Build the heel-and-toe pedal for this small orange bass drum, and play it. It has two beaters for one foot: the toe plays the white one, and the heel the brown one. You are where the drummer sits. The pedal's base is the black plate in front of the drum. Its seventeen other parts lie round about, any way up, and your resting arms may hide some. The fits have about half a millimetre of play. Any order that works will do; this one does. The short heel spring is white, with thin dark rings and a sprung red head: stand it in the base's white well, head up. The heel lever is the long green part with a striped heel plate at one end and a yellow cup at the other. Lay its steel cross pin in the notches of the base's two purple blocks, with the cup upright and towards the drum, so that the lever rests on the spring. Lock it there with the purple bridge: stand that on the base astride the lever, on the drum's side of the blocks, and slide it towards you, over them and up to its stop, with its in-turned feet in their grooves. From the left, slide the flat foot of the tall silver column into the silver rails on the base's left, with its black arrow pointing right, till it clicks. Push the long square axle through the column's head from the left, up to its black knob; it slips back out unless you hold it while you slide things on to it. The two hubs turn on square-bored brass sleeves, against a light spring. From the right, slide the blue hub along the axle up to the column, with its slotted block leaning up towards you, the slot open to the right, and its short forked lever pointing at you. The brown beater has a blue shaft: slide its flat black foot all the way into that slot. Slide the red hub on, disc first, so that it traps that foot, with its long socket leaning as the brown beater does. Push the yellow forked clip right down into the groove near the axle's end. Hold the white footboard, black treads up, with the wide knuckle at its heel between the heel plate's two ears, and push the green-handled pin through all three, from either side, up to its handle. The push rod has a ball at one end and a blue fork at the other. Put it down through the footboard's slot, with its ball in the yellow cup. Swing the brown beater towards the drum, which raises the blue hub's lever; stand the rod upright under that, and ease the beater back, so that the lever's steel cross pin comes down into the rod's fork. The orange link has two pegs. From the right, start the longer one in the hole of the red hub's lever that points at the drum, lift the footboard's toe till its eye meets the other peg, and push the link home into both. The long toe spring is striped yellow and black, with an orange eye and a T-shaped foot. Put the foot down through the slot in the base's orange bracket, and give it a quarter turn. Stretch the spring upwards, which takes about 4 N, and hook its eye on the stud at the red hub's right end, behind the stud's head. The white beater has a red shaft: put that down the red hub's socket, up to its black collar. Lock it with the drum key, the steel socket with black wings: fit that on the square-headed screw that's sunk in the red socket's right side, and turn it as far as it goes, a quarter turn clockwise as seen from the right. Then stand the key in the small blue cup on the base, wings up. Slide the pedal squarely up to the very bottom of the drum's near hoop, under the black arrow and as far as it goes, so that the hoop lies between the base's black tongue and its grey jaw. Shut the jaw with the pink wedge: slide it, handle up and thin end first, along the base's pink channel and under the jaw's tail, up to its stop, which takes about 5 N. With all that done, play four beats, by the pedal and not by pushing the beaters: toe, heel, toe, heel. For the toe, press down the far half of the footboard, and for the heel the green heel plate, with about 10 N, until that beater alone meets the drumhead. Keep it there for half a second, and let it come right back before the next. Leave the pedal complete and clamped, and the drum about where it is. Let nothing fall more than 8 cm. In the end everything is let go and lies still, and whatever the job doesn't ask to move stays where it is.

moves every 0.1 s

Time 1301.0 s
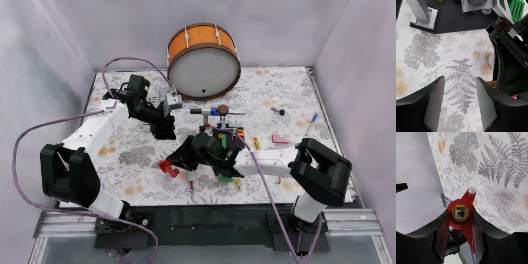C559 R472687334426553542550584481028 L478673355577564503519482403043

R507490487 L521484539513514478500
R508490487 L518482534512512480500
R516483479499500499490 L515484534512511480500
R525481474 L513485531512510480500
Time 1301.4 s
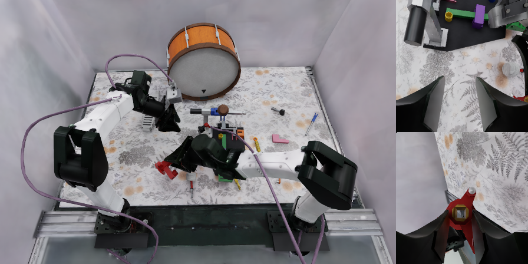C559 R471682332424550542548586483028 L481674363584555499509485401043

R532483469497501496490 L513484533512510479500
R536487466497501496490 L511486532512509479500
R539492466497501495490 L510486529511508480500
R542499467496502493490 L508485527511508481500
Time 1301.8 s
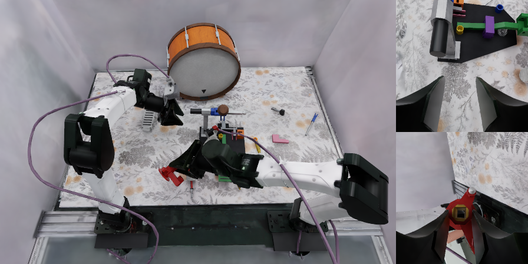C559 R477671322422547541545588485028 L484677372590543497501491400043

R534508477496502492490 L507482520510506484500
R536509479496503492490 L505482516509505486500
R540512480496503492490 L504482510507504488500
R545514476496503491490 L503483510506503489500
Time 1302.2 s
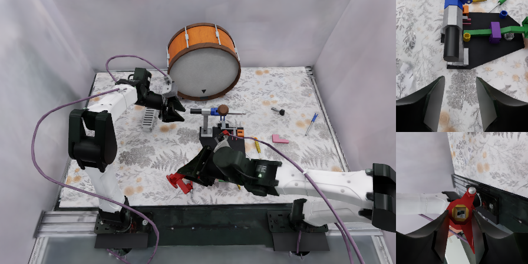C559 R486666313422548541546587484028 L485677377593535495496497400043

R548513489496505489490 L502485509505503490500
R548515506495508486490 L502484507504502491500
R544526526494511482490 L502483505504502492500
R541531537492512480490 L502483504503501493500
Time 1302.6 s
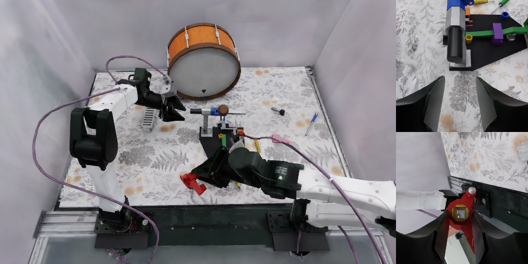C559 R497665315429553545549584478028 L485677378594533495495499400043

R535527540491511481490 L501483504503501493500
R523519524493505485490 L501484504502501493500
R522518519492503486490 L501485503502501494500
R526519519491503486490 L501488502501501496500
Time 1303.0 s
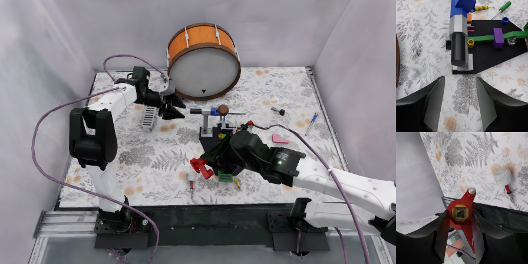C559 R503667327440563550554578468028 L485674379596529495495501400043

R532519526489505486490 L501494500
R527517521491504488490 L501498499
R529517516489503488490 L500501498
R530517513487502489490 L500503498
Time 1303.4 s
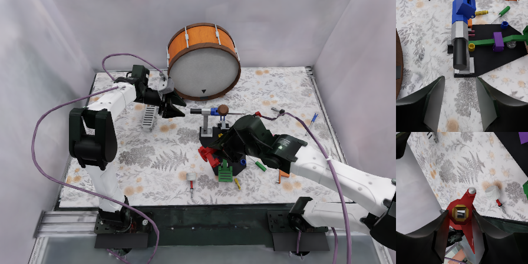C559 R510669337450570551556571458028 L486672379596527495494502400043

R536516519486504488490 L499503498
R531515514488503490490 L499503499
R532516508486502491490 L500503499
R534515505484502492490 L500502500
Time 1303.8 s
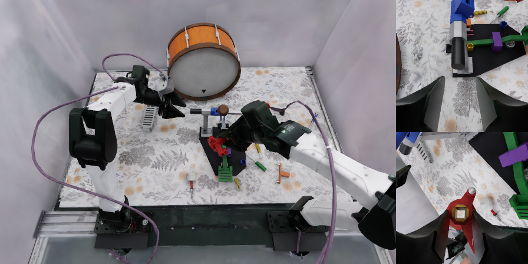C559 R519669346458576550556565449028 L486672379596527494494501400043

R540514509482504492490 L500502501
R533513506485504493490 L500502501
R533513501484503494490
R535513497482503496490
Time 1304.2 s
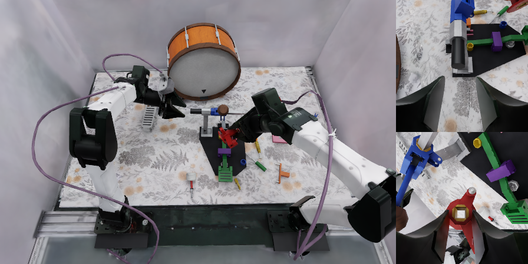C559 R528670353465581548554559440028 L486672379596527494494501400043

R542511501480505497490
R535511498483504497490
R533511493482503498490
R533509488481503500490
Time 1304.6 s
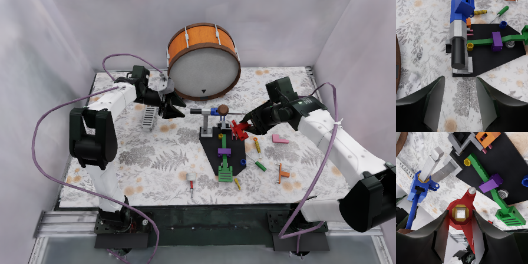C559 R540670359471586543548552429028 L486673379596527494494501400043

R540507492479505502490
R547505493478508503490
R545505489477507505490
R539504483477506506490
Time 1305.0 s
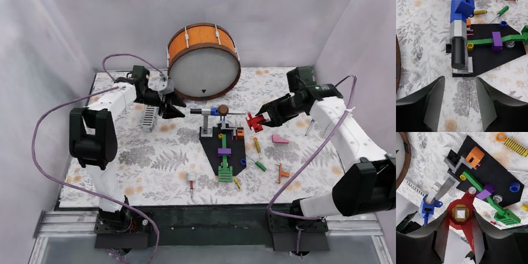C559 R555668365475589537537544418028 L486673379596527494494501400043

R537502479478506509490
R537500477478507511490
R533499476479507512490
R532496475479508514490
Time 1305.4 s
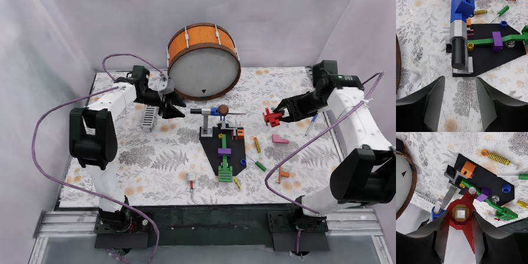C559 R571667366475592531523537410028 L486673379596527494494501400043

R530495473480508516490
R525494472481507516490
R525493472482509519490
R524491473482510521490
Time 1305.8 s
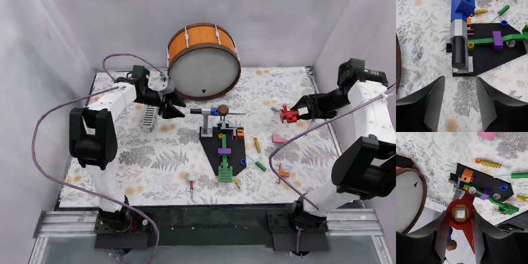C559 R585664366472592528508531405028 L485673379596528495494501400043

R512493474484507519490
R492500484484504519490
R472507494484502520490
R456512502484500520490
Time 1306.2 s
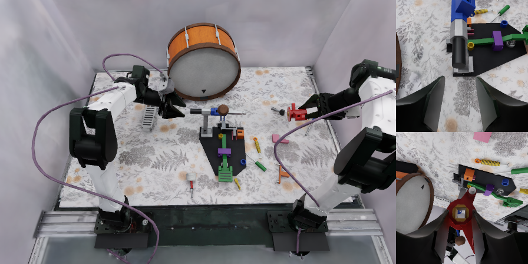C559 R589665367466591524500525403028 L485673379596528495494501400043

R450516506483501518490
R449516508484502516490
R462509503487503513490
R464509502487504513490
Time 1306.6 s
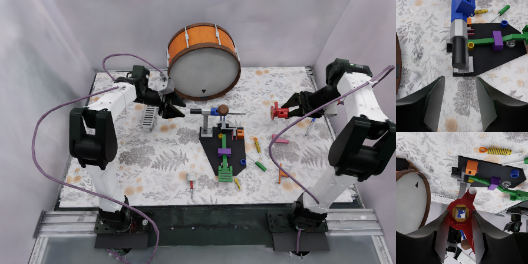C559 R577671373459590516500518402028 L485673379596528495494501400043

R466509501487504512490
R463511500487503511490
R464510498487502511490
R469508494487503511490
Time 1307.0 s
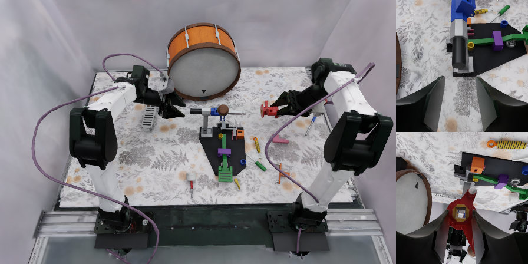C559 R569674377457589513500514401028 L485673379596528495494501400043

R475506492488503510490
R478505491488503510490
R479505489488502509490
R480505487487502509490
